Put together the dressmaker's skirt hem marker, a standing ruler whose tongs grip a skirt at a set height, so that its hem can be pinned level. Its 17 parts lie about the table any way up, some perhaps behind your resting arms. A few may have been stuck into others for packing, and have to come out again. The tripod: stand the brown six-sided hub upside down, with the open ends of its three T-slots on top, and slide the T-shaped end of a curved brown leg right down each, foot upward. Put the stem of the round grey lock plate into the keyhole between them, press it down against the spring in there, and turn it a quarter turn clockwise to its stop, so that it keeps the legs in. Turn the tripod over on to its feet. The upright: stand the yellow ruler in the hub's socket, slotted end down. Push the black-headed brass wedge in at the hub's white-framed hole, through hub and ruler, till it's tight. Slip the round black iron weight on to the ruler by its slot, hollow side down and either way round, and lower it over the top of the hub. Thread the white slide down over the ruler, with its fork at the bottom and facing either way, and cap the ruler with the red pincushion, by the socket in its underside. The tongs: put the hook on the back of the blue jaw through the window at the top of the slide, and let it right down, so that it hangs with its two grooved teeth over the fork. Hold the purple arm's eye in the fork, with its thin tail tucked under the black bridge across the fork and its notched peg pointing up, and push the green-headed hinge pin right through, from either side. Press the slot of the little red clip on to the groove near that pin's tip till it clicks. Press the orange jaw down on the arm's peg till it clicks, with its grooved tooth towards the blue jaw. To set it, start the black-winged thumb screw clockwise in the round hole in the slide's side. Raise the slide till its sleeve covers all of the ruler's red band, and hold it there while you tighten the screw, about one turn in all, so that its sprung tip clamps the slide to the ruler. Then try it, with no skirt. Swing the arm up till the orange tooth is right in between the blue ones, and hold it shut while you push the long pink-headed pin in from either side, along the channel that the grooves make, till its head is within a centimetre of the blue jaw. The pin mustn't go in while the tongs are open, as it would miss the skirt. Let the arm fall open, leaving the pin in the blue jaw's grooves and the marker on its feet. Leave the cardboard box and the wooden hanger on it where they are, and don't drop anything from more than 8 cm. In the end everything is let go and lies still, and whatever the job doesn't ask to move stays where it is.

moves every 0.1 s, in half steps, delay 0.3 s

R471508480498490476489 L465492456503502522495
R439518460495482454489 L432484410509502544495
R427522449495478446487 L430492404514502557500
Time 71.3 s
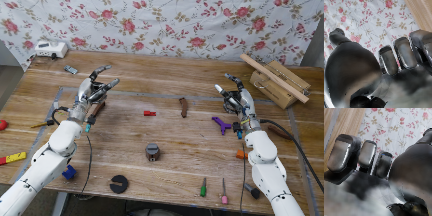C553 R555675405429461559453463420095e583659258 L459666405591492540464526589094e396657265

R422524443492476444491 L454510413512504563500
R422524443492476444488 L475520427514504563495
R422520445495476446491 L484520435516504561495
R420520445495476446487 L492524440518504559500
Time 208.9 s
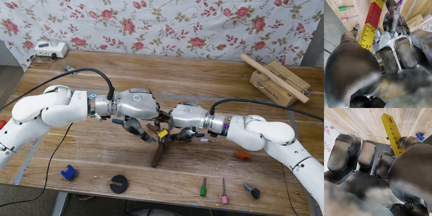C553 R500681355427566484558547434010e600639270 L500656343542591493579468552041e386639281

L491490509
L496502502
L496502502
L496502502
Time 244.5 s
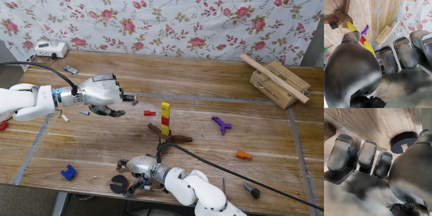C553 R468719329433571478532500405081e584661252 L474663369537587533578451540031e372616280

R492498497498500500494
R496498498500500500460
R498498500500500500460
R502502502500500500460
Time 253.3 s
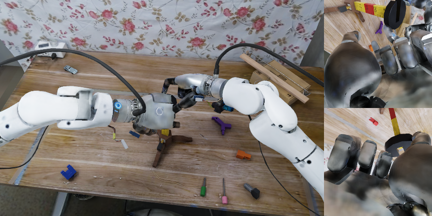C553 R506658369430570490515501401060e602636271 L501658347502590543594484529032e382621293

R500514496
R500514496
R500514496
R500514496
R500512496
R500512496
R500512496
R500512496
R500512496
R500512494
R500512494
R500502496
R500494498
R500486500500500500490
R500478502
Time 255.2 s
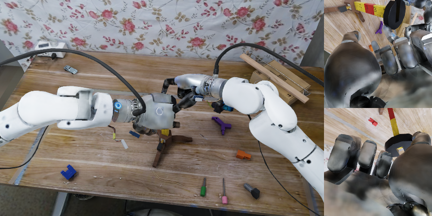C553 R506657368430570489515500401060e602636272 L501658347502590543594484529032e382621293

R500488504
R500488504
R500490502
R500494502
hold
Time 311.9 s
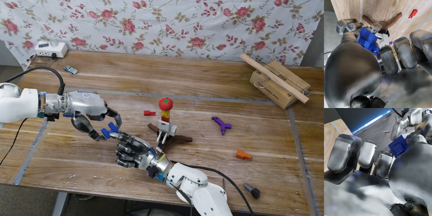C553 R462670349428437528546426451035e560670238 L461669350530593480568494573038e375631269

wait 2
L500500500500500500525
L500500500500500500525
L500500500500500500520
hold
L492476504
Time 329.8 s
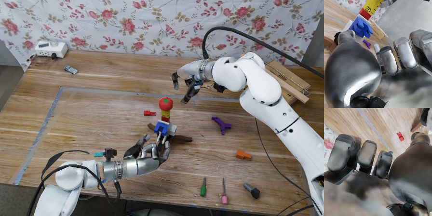C553 R518667385463593492524501403054e595632286 L497684352536501593593501464055e414667232

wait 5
R542540501499510490494
R584580503501518480494
R604606495498522474492
R600610492496522474494
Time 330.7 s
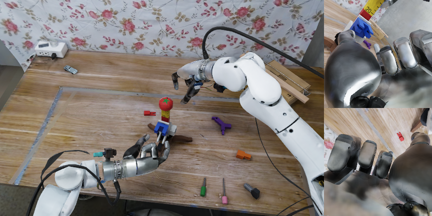C553 R519667386464593493523502403053e595632285 L497684352536501593593501464055e413667232

R596606492496522476494
R598606494496522476500
R590598492497520478500
R580588491497518482500
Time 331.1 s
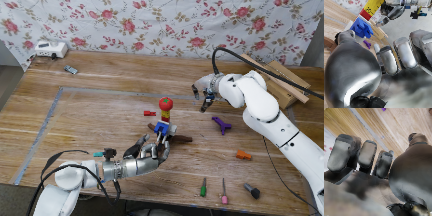C553 R538685387480598499508500400043e598635280 L497684352536501593593501464055e413667232

R568576494497514484500
R560568494497514486500
R530540494497508492500
R508518494
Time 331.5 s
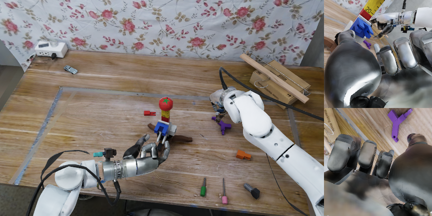C553 R556702387495600500494500400039e598638276 L497684352536501593593501464055e413667232

R498504498
hold
hold
hold
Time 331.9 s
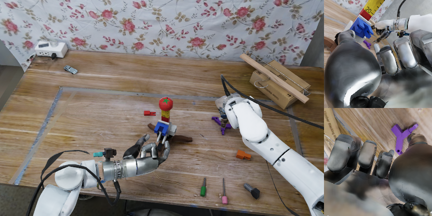C553 R562709387500600499489499401039e597640276 L497684352536501593593501464055e413667232

hold
R518516501
R534532504
R544540503
R544540503
R530534502500502500496
R518532501
R504528500500500500495
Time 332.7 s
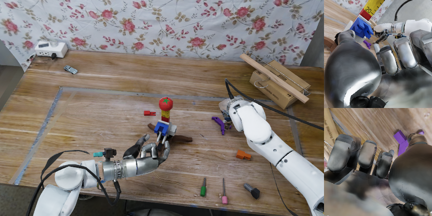C553 R567715388500600499490499401039e597640275 L497684352536501593593501464055e413667232

R498528498
R496522498500498500493
R494516500500500500494
R496508500500500500476
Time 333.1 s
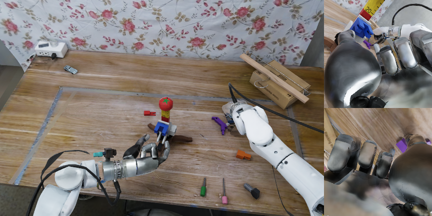C553 R570720389500600500489500401031e596641275 L497684352536501593593501464055e413667232

R496502498500500500479
R500500498500500500491
R500502500500500500491
R500502500500500500491
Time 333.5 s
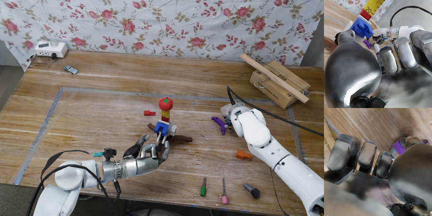C553 R570723389500600500489500401013e595642275 L497684352536501593593501464055e413667232

R500476500
R500450498
R502432504
R505426510
R503452508
R503478508
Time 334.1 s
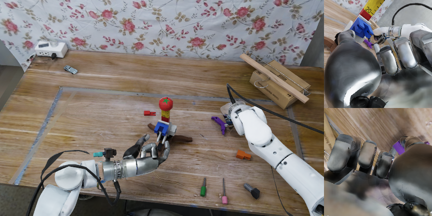C553 R569717388500600498489498401013e597640275 L497684352536501593593501464055e413667232

R502494504
R502496502
R502496502
R502496502
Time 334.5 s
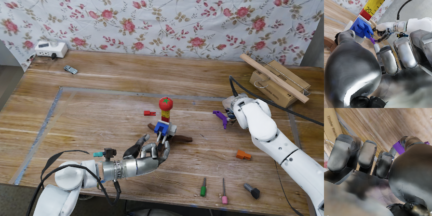C553 R569711388500600499489499401013e598638275 L497684352536501593593501464055e413667232

R502496502
R502496502
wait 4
L458504497507494516500
L418508495514488533500
L400504502519486541500
L404498510523484543500
L411486524527482544495e441468486
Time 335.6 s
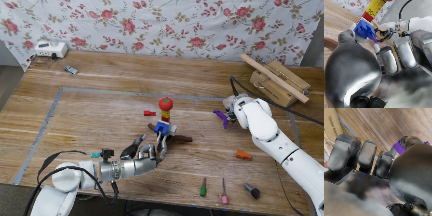C553 R569710389500600500489500401013e599638275 L492684352533500594594510467055e411666230

L420480531529482544495e440468498
L426474537531484546500
L430474540531484546500
L438462538533484544500
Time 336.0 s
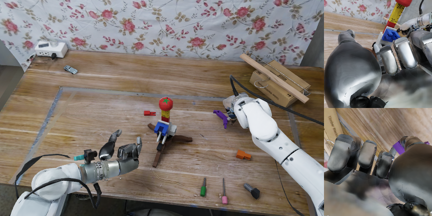C553 R569710389500600500489500401013e599638275 L469681358520489597587547487053e401661225

L446452533535484544500
L463430520539484540500
L475414510540486538500
L490398499542488533500
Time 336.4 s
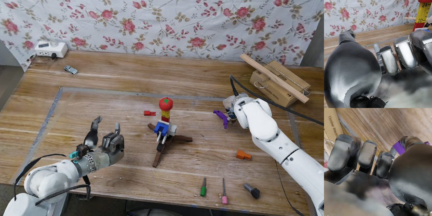C553 R569710389500600500489500401013e599638275 L456675365515473595569571509053e395658226

L496392494544490533500
L499388492544490533496
L496386492544488533500
L496382494544490533500
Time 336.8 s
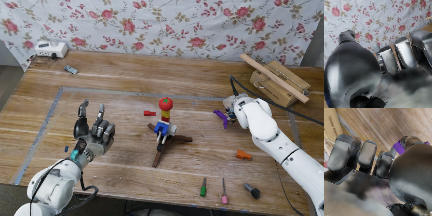C553 R569710389500600500489500401013e599638275 L449652368517445582542579544053e394657227

L494382496546490533500
L501386488548490533500
L509396479546490533500
L533414454546492533500
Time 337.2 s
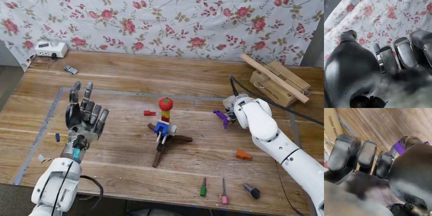C553 R569710389500600500489500401013e599638275 L448630366525429565520570569049e394657228

L552426433548496531500
L571444417548500529500
L576450409548500529500
L578452407546500529500
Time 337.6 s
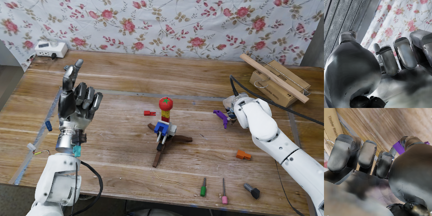C553 R569710389500600500489500401013e599638275 L452608358542418539500543590049e394658232

L576448407548500529500
L576444405550500529496
L576444405550500529500
L574442405550500529500
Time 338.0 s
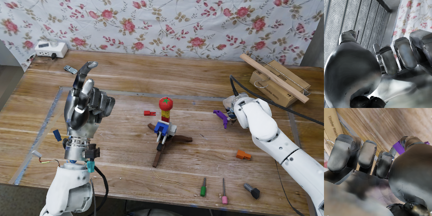C553 R569710389500600500489500401013e599638275 L468596338561421509494507600049e397660232

L574438403550500529500
L574454405550500531500
L572474407550502531500
L569522417550502533500
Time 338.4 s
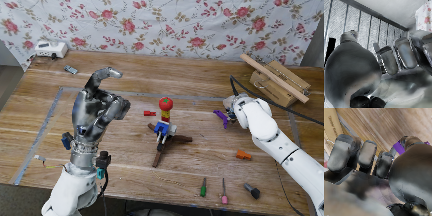C553 R569710389500600500489500401013e599638275 L486584315579442481498466594044e398661237

L567558422550502533500
L568586434546502535500
L568596432546504535500
L566598432546504533500
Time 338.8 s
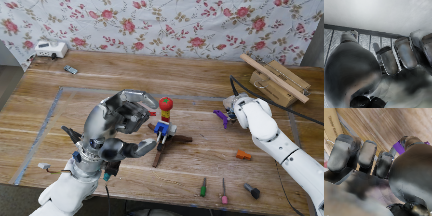C553 R569710389500600500489500401013e599638275 L499585298588468466508438578044e397661243

L566596432546502533500
L566592432546502533500
L566590428548504533500
L563590426548506533500
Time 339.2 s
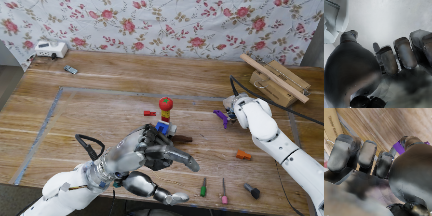C553 R569710389500600500489500401013e599638275 L516608282591510460531419550044e398661248

L564588428546506531500
L551594451546504531496
L538602474548502533500
L519612511548500533500
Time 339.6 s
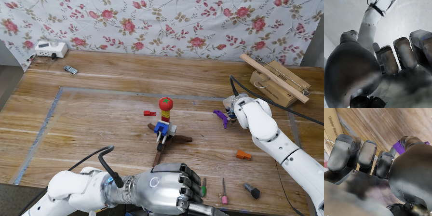C553 R569710389500600500489500401013e599638275 L528627270584542466551417524044e400662251

L506616534546500531500
L501624552544498533500
L499626552544498535500
L499624550544498535500
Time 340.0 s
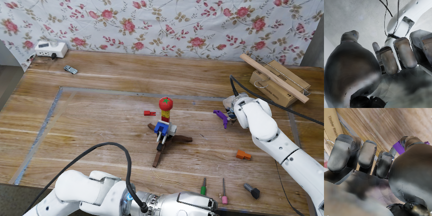C553 R569710389500600500489500401013e599638275 L534650267570570486570429497040e402662257

L499624548544500533500
L501612550540500530500
L505602550536500528500
L507582554532500524500
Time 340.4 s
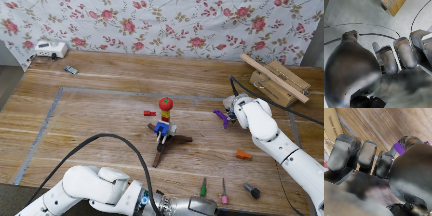C553 R569710389500600500489500401013e599638275 L533681281547587518588457478040e405662264

L508566556527500520500
L510552558523498515500
L510544558519498513500
L510542558517500513500
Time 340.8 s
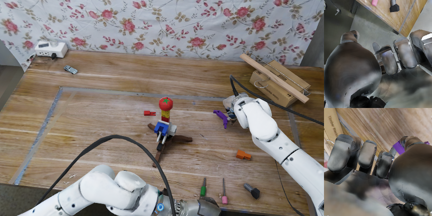C553 R569710389500600500489500401013e599638275 L533698292532587537594477473040e409662268

L510540561519500513500
L510540561519498513500
L510540559519498513500
L508524534510500507500
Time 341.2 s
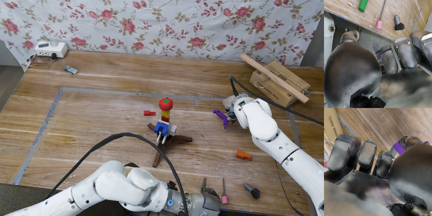C553 R569710389500600500489500401013e599638275 L534708304522584550596491473040e413662274

L506506508
L506498498
L504500498
hold
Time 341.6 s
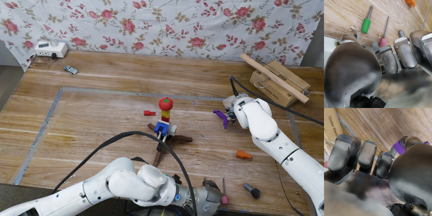C553 R569710389500600500489500401013e599638275 L535715314515580558596501474040e416661278

hold
hold
hold
hold
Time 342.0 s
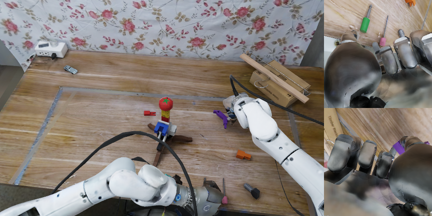C553 R569710389500600500489500401013e599638275 L535715314516580558596500473040e417661279

L503510516
L504522532498500502500
L502526532498498502496
L504522524
L505520514
L503520512
L502514506500500500490
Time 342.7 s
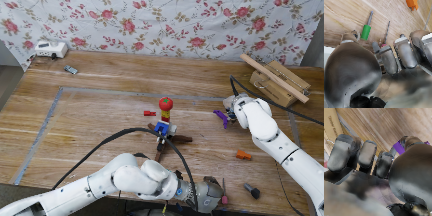C553 R569710389500600500489500401013e599638275 L536718318515580558596500474036e418660281

L502512498500500500490
L502506496500502500474
L500504496500502500478
L500500500500500502491
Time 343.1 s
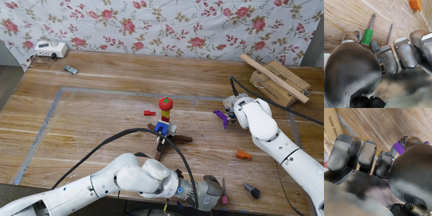C553 R569710389500600500489500401013e599638275 L537722320515580558596500474026e419659282

L498500500500500502491
L498500500500500500491
L498476500
L498452502
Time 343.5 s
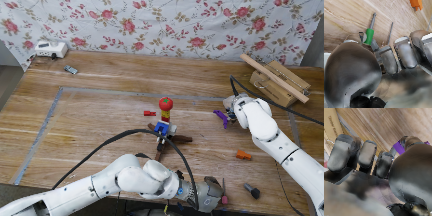C553 R569710389500600500489500401013e599638275 L537722320515580557596501473012e419659282

L502434506
L503430510
L502454506
L502480506
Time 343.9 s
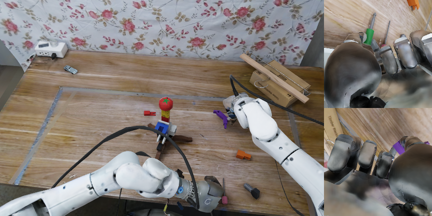C553 R569710389500600500489500401013e599638275 L537717319515581557596501473012e419659283

hold
hold
hold
hold
